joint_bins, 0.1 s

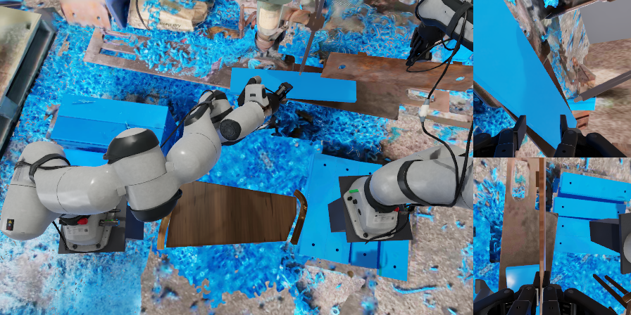R joints 18 -22 -28 -137 -9 107 94, 380 -586 267, -18 3 -98, -97 14 18, 6. L joints -99 60 38 -103 -16 204 -115, 382 -220 92, 61 -60 -51, 30 -43 86, 45. Camera -175 -17 1163, 28 -1 -96, -4 -100 0

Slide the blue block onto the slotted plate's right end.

128 128 128 128 128 128 128 0 133 121 126 122 141 128 136 127
